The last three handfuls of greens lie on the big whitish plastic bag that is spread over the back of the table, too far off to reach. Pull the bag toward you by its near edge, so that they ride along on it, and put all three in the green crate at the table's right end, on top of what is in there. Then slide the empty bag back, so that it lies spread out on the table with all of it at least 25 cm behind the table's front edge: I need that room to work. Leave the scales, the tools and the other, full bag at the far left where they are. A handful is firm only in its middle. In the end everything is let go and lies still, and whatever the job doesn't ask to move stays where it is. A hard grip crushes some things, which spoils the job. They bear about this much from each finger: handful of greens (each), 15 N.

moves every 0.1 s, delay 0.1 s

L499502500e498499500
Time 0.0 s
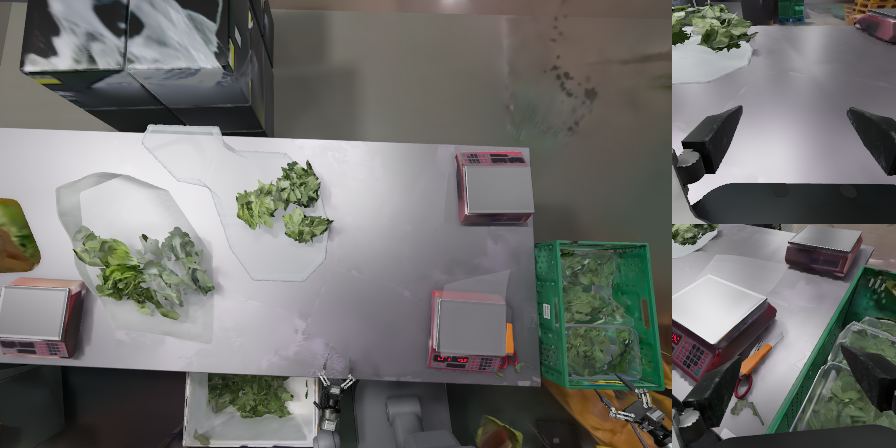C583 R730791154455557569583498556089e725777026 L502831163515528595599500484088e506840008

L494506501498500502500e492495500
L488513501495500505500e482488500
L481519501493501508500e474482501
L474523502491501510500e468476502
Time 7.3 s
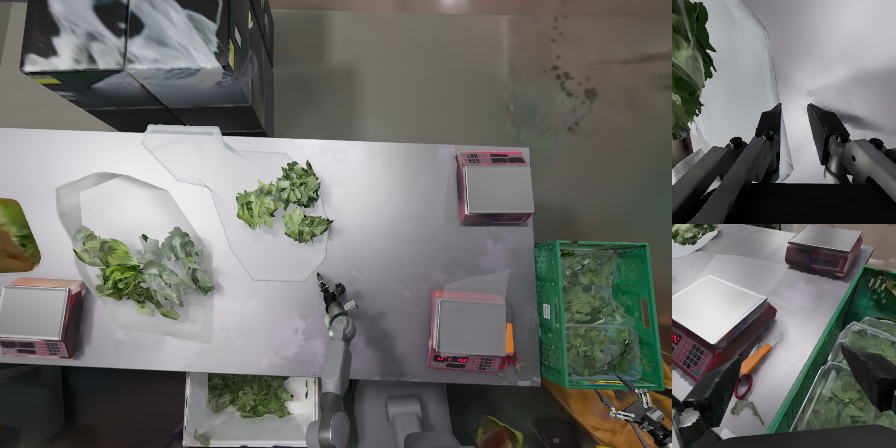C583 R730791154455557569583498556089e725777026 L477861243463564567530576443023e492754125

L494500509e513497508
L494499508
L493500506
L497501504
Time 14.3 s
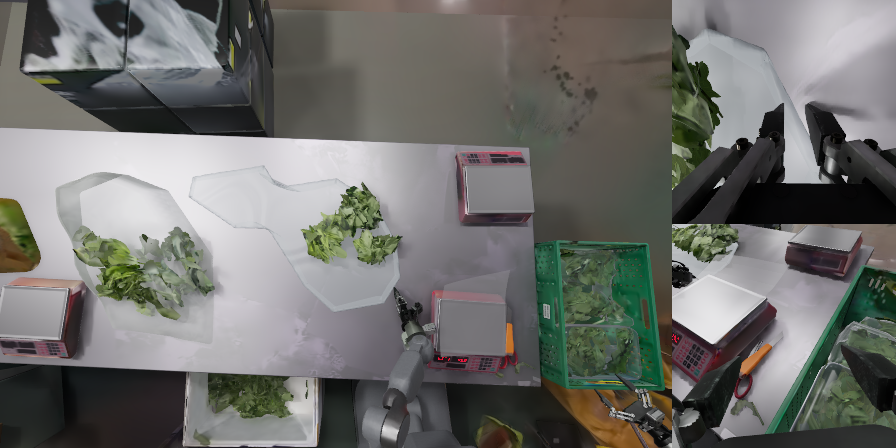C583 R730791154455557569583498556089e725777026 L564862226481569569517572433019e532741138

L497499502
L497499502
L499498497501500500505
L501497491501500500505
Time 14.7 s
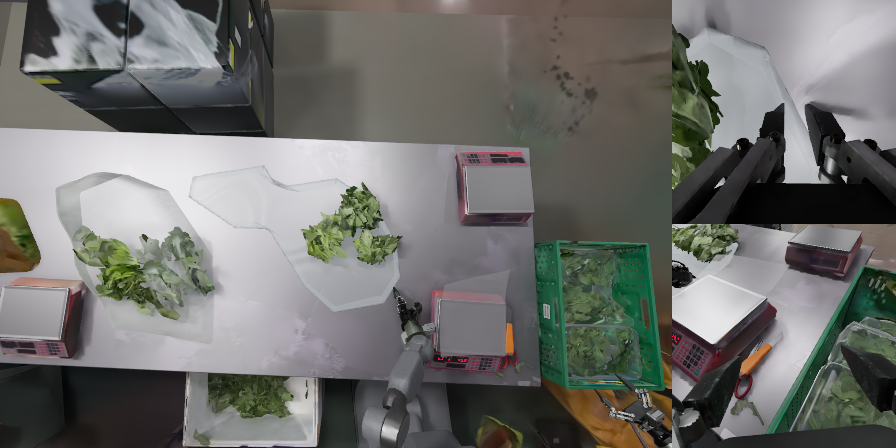C583 R730791154455557569583498556089e725777026 L563861226480569570517573434019e531741137

L504495484
L507491481
L499481483501504500500
L491473485501507500500
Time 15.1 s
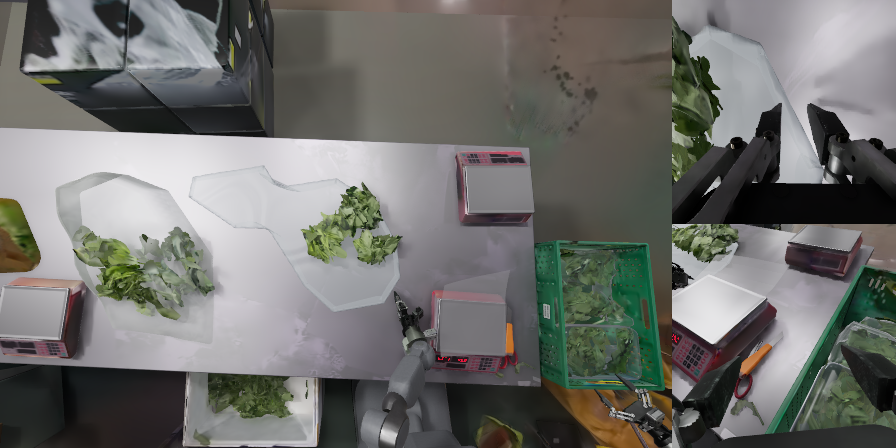C583 R730791154455557569583498556089e725777026 L564858220482568571516573434023e529737134

L475477491501508501500e479471477
L468486494501509501500e477477478
L465492494501507501500
L466496496501506500500
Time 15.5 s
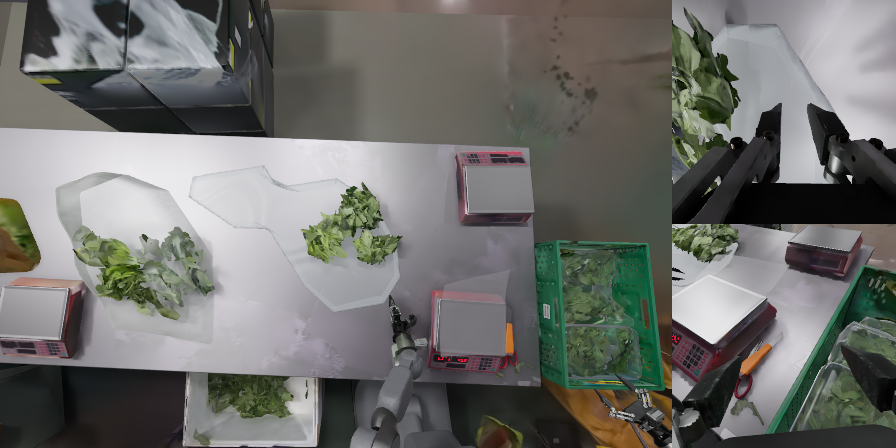C583 R730791154455557569583498556089e725777026 L553851217490567574508574434023e520729127

L466500498500508500500
L460501500500508500500
L473500500500504500500
L473500499500504501500
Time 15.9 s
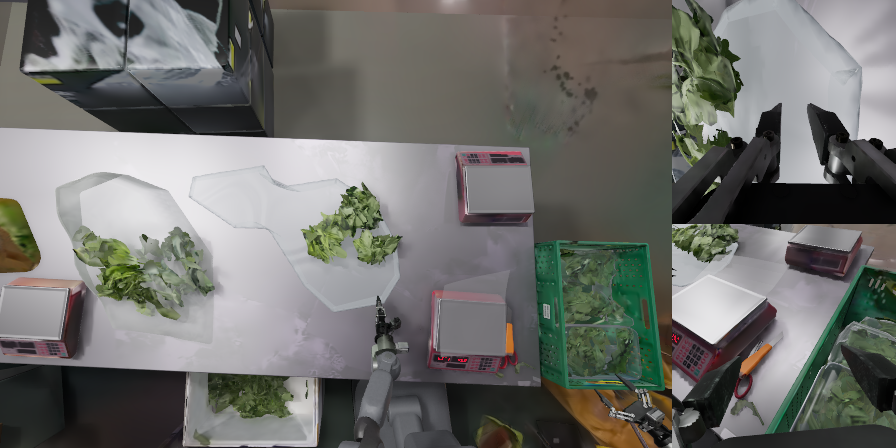C583 R730791154455557569583498556089e725777026 L540851217497567575502575433023e510727121

L472500500500507500500e474502486
L458501501500506500500e469503483
L471499502501504500500
L472498502501504500500
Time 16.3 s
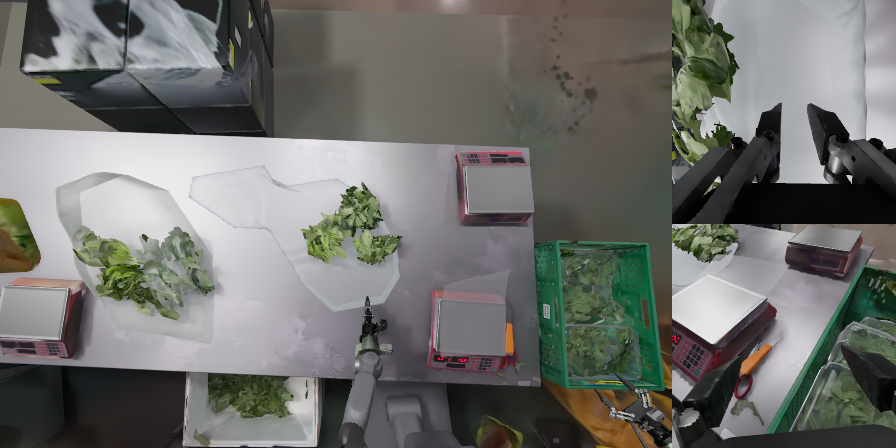C583 R730791154455557569583498556089e725777026 L529852217504566575495575434023e502727116

L470499502501507500500
L457499503501506501500
L469499502500504501500
L470498503501504500500
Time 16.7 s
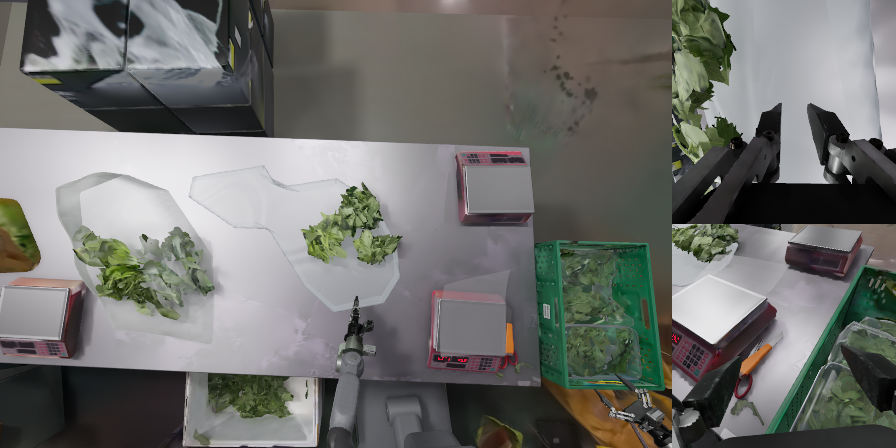C583 R730791154455557569583498556089e725777026 L517852217511566574490575435023e496728112

L469498503501506500500e481507488
L457499503501506501500
L471498503501504500500
L470498503501504500500
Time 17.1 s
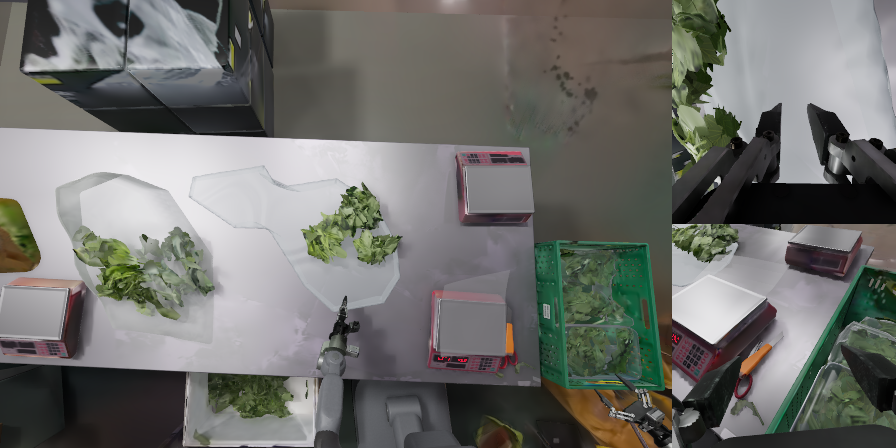C583 R730791154455557569583498556089e725777026 L505852217517565574484576437023e490730108

L468499502500507500500
L457501503501506501500
L469500503501504501500
L470501503501507500500
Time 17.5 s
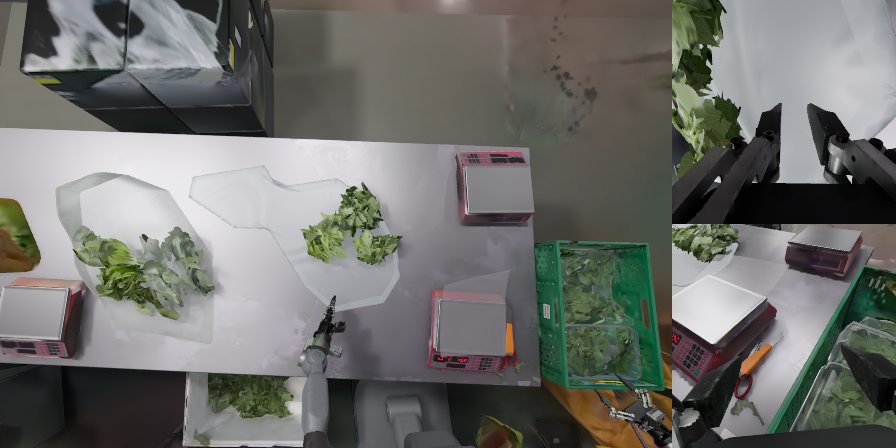C583 R730791154455557569583498556089e725777026 L494852218524565572479576439023e485734106

L468501502501512500500
L456504503501507501500
L459504504e483521496
L477503503500501501500e487514494
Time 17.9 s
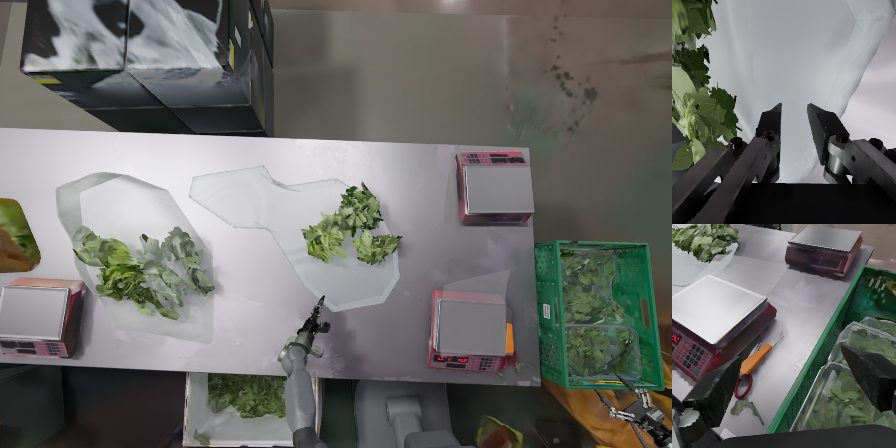C583 R730791154455557569583498556089e725777026 L481853218532565569472576442023e480740106

L483504502
L485505503501503500500
L480508501
L486506501
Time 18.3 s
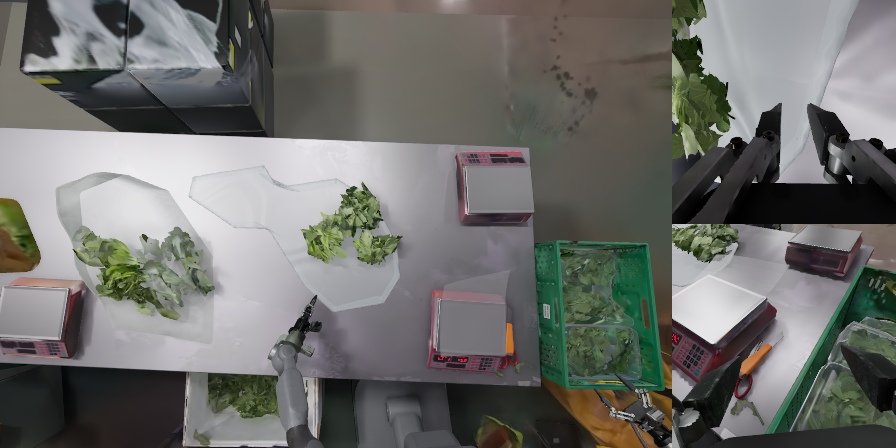C583 R730791154455557569583498556089e725777026 L474856218533565569470576443023e476746105

L491504502500501500500e492512497
L492504501e491513496
L491503501500501500500
L494503501500502500500
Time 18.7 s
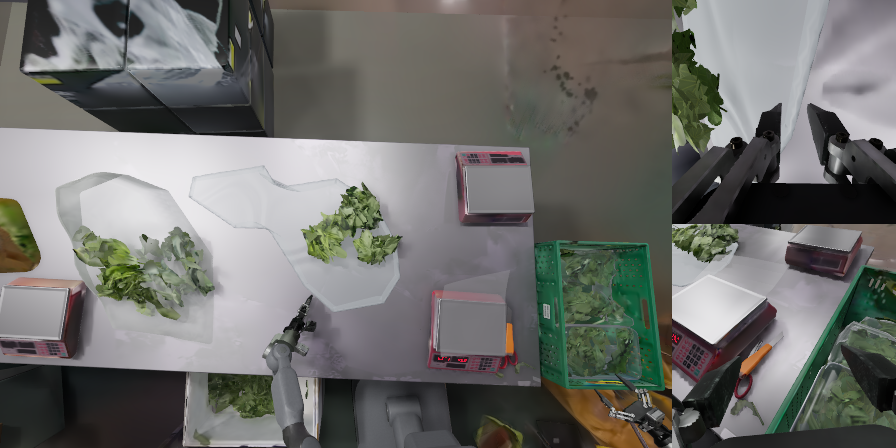C583 R730791154455557569583498556089e725777026 L470858218534565568469576443023e474750104

L494503502
L493504501
L493503501500501500500e494510498
L496502500e494510496
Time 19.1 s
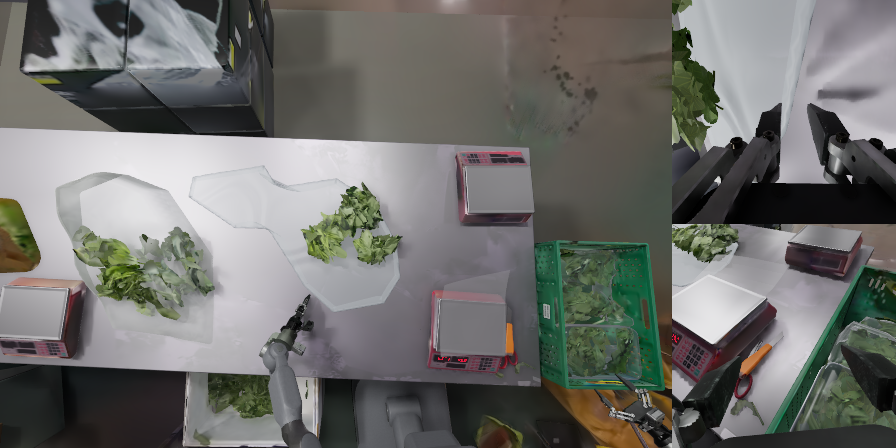C583 R730791154455557569583498556089e725777026 L468859218536565567468576443023e474753105

L498500501
hold
hold
hold
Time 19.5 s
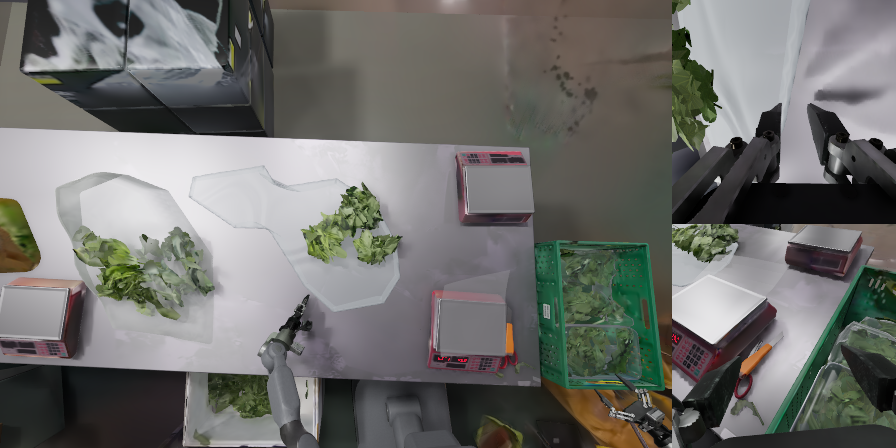C583 R730791154455557569583498556089e725777026 L467859218536565567468576443023e473755104

L501504502
L502508504500501500500
L504507506
L504504507
L505501508e499506501
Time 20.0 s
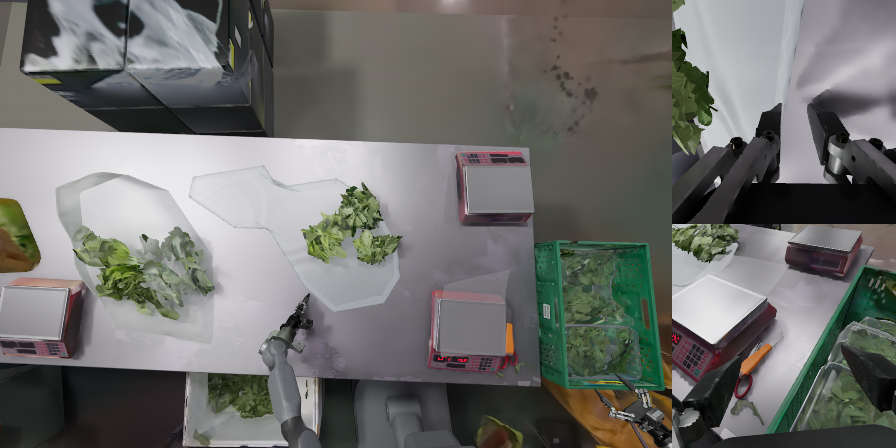C583 R730791154455557569583498556089e725777026 L468862220536565567468576444023e473756106

L504501507e498506500
L503500506
L503501505500500500493
L504503505500500500493
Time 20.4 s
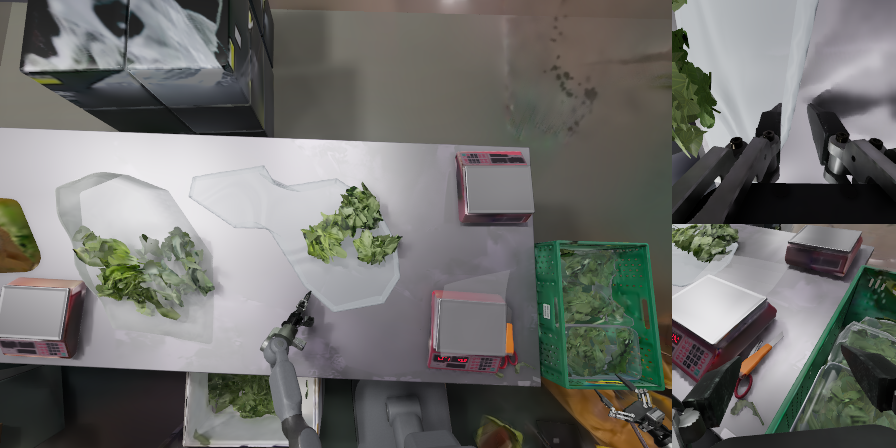C583 R730791154455557569583498556089e725777026 L469862222536565567468576444022e473758107

L503503504500500500487
L501502504500500500491
L500501503501500500485e497505498
L501500503501500500489e496505496
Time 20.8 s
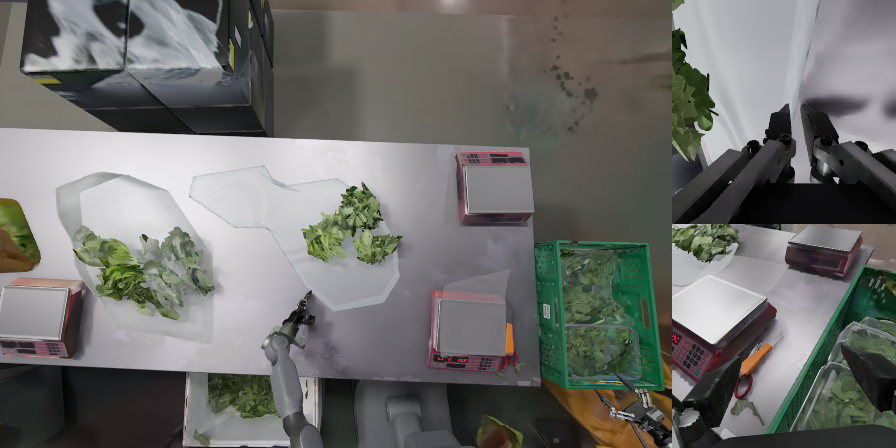C583 R730791154455557569583498556089e725777026 L470863223536565567467576444010e473759108

L501500501500500499490
L501500501500500500490
L501500500500500500490
hold
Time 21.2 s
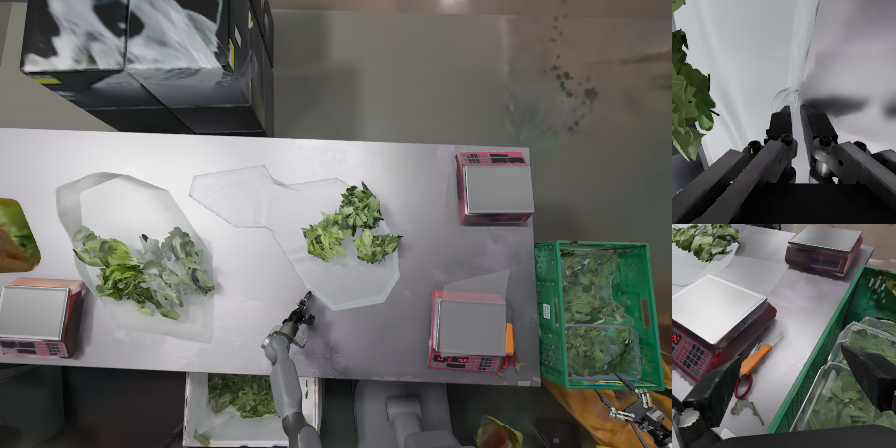C583 R730791154455557569583498556089e725777026 L470863224537564567468576444010e473760107

hold
hold
L512499501
L523498502498500501490
L536497502497501501490
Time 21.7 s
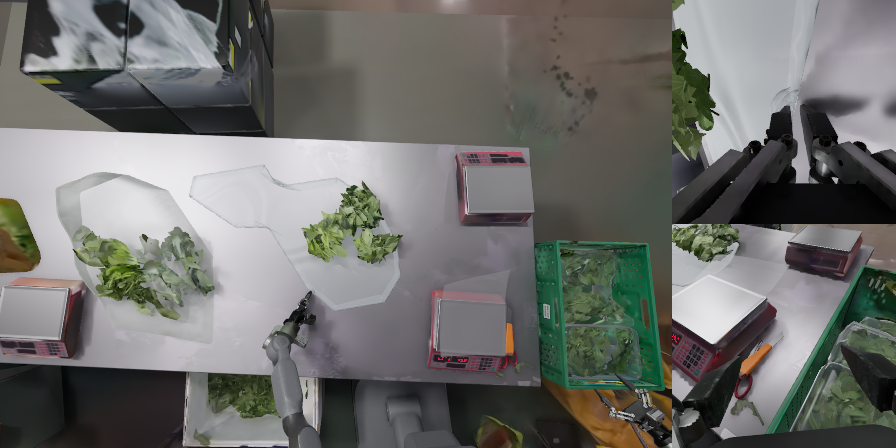C583 R730791154455557569583498556089e725777026 L473863224535566567468575443010e473758107

L542496502497502501490
L528496501
L527496502e500496498
L530497503499500500491e500496498
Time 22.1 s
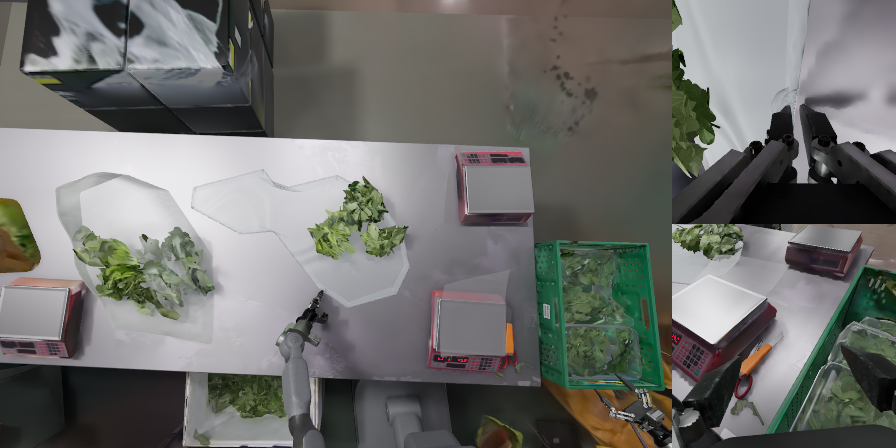C583 R730791154455557569583498556089e725777026 L484863225535568564466573441009e475754108

L528495504
L531495504500500499491
L532497505
L528497504
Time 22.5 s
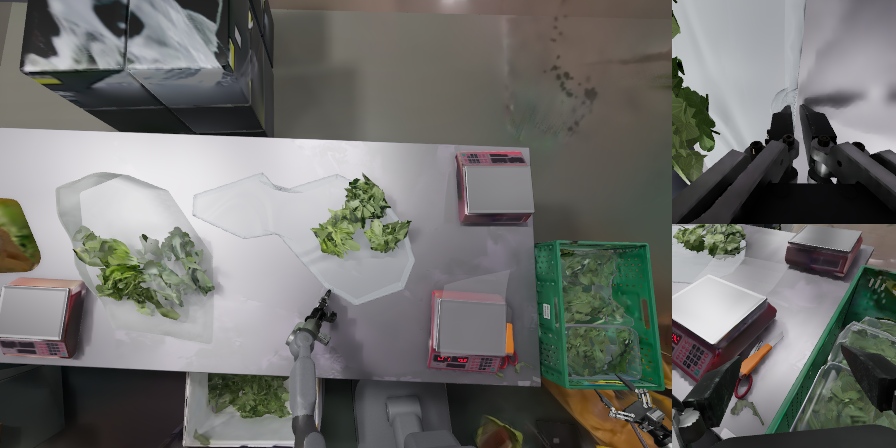C583 R730791154455557569583498556089e725777026 L495862226534569564466572440009e476752109

L529496505500499499491
L531497506500497499491
L528496505
L529497504501499499491
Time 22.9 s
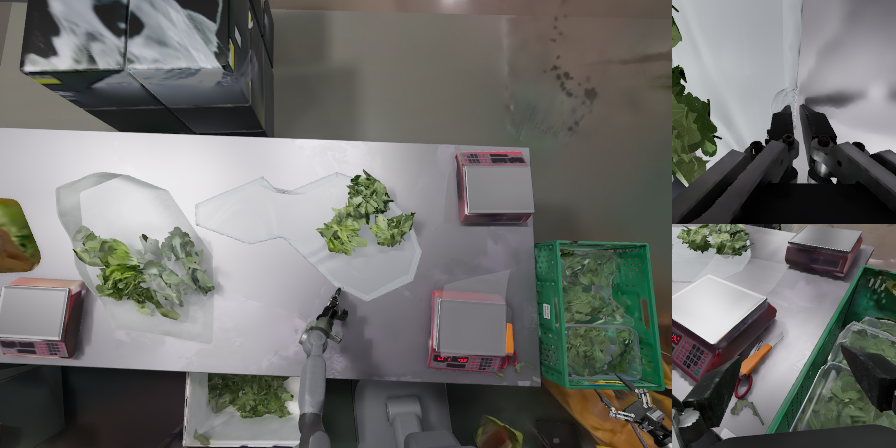C583 R730791154455557569583498556089e725777026 L506862228533569564468572439009e479750111

L531498506501496500491
L529496504
L530496504500498499492
L530498507500495500492
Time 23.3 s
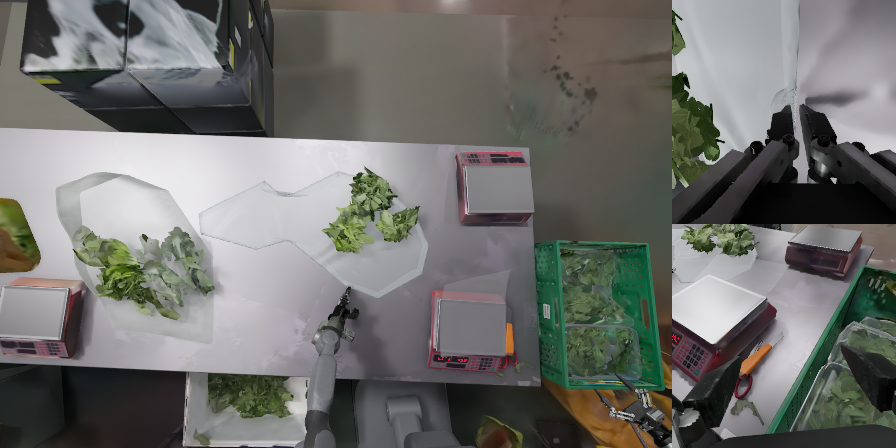C583 R730791154455557569583498556089e725777026 L515862229529569566472572437009e482749114

L528497506e505501506
L529498504501497499491e505502507
L531500506500494500491
L528499505500497500492
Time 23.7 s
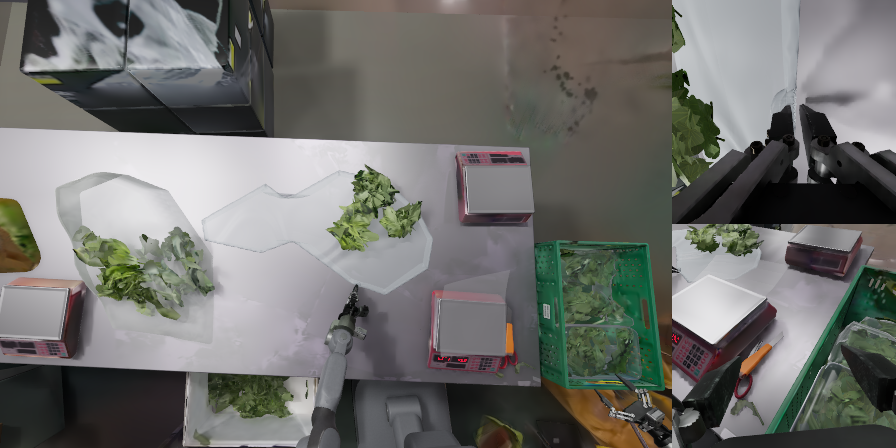C583 R730791154455557569583498556089e725777026 L525862232523569569476572435009e485749117

L530498505500496499492
L530500507500492499491
L529498505501496499491
L529498506501495499492
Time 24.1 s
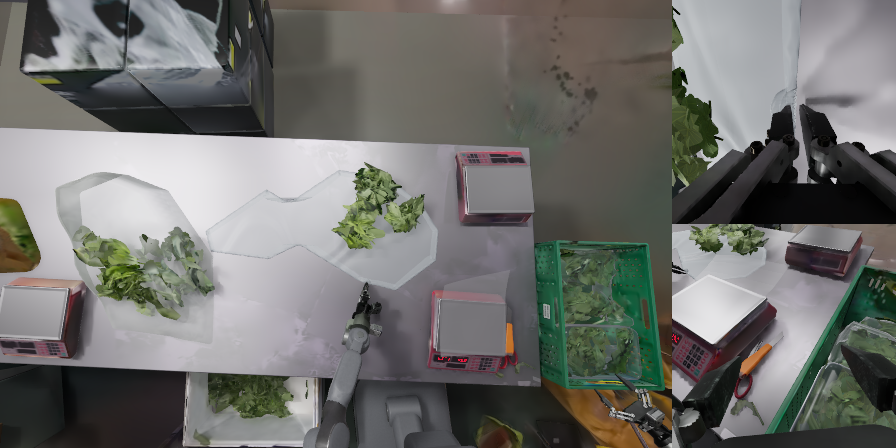C583 R730791154455557569583498556089e725777026 L537861234519569570481573434009e491748123

L529500508500491500491
L528498507500495500491
L528498507501495499491
L528499509501491500492e519509516
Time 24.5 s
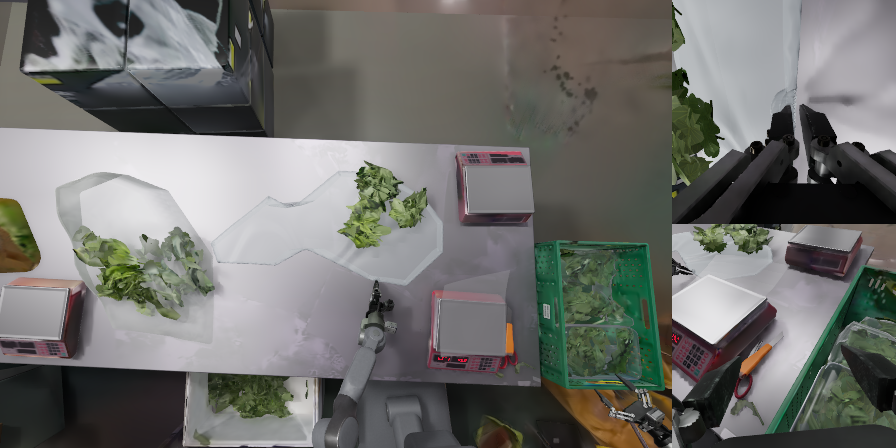C583 R730791154455557569583498556089e725777026 L545862236511569572488572432009e498750128

L526498507501494500491
L523497508501495499491
L518499508500493499491
L521498509500493499491
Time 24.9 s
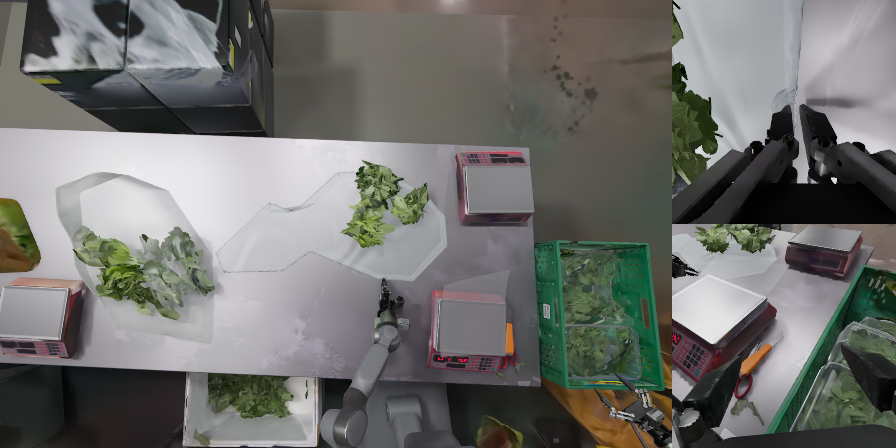C583 R730791154455557569583498556089e725777026 L554862239504569572495572431009e504752133

L517498507501494500491e524498511
L509498505501497500491e519494506
L506498504501498500491
L504497506501497500491
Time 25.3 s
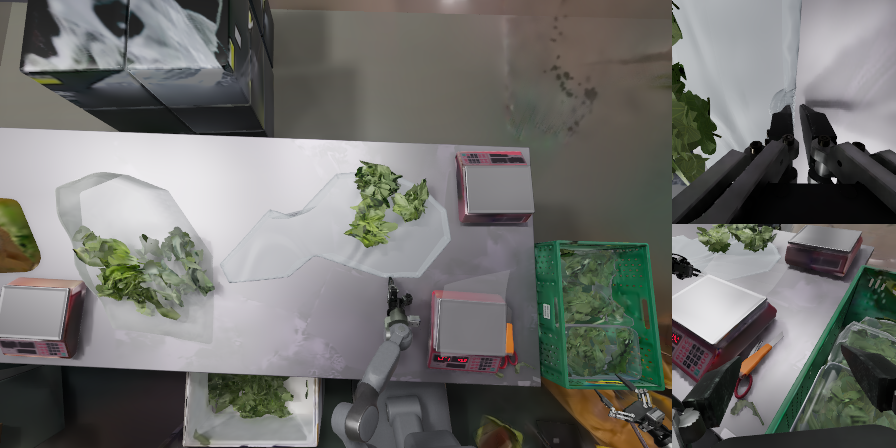C583 R730791154455557569583498556089e725777026 L559862240500569572499572431009e511752136

L507498505500497500491
L508498505500497500491e515497505
L507498505501497500491e517496504
L506497505501497500491
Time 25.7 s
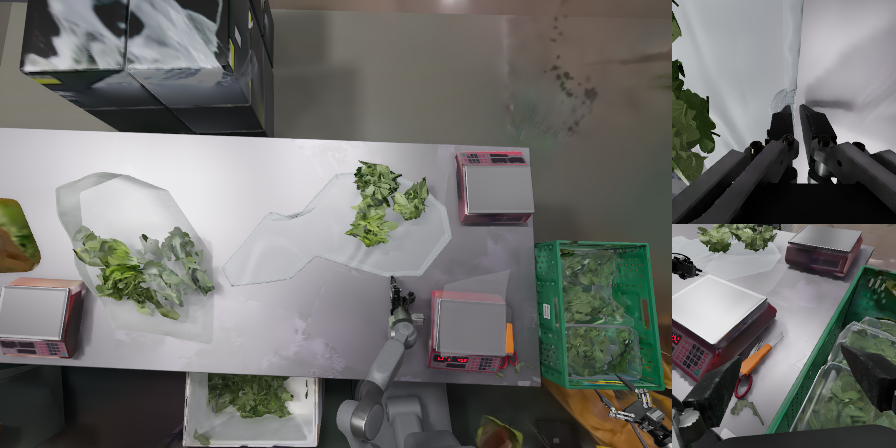C583 R730791154455557569583498556089e725777026 L563862241497569572502572431009e515752138

L504497505
L503497504
L501498503
L500499502
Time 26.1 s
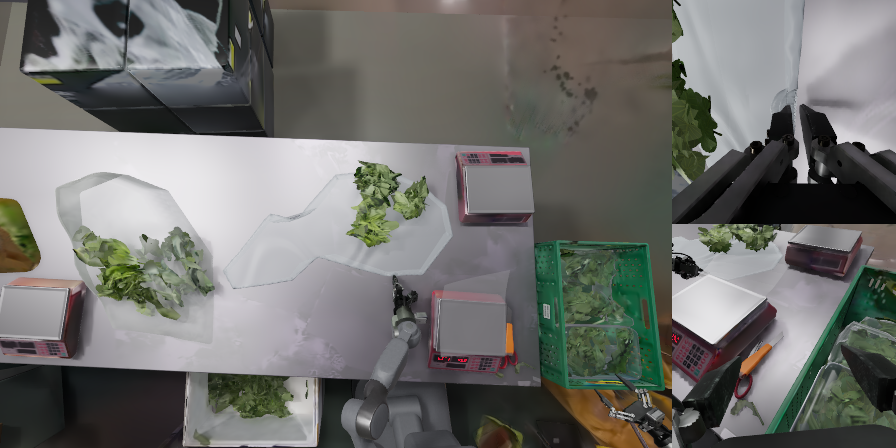C583 R730791154455557569583498556089e725777026 L564861242496569572504572431009e518752139

L500499502
L500499502
L500498502
L500499502
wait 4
L500499500500500500514
L500500500500500500509
L500500500500500500507
hold
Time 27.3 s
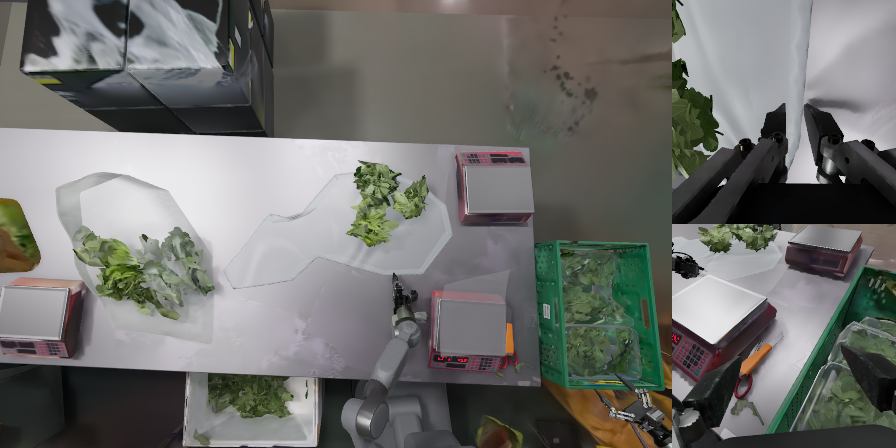C583 R730791154455557569583498556089e725777026 L563861243495569573504573432017e518752139

hold
hold
L500499494500500500506
L501498489500500500506
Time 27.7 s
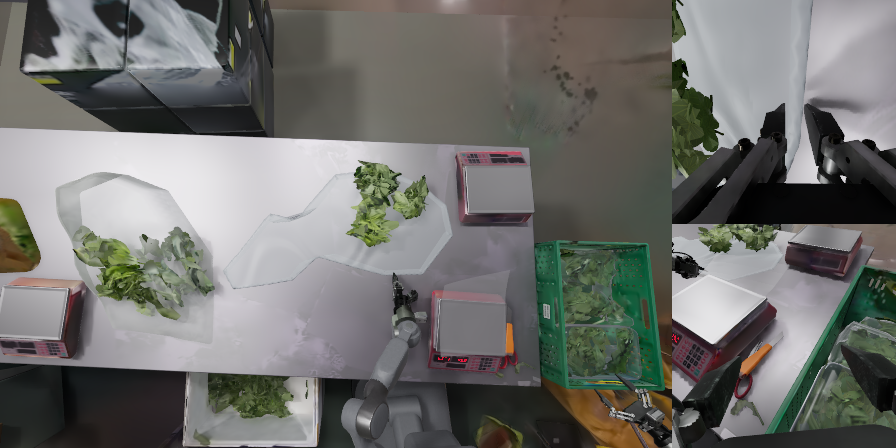C583 R730791154455557569583498556089e725777026 L563861242495569573504573432018e517751138

L501494483500500500505
L502492480e501482494
L495483484500502500500e499473489
L488475489501504501500
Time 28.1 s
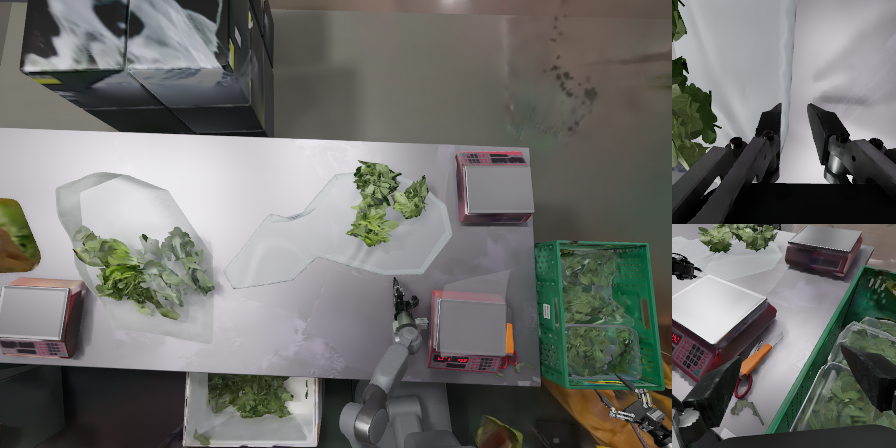C583 R730791154455557569583498556089e725777026 L564858235497569573504573431023e515746135

L473478498502505501500
L467487501502506501500
L463493503501505501500e484486485
L465496506501506501500e485491487
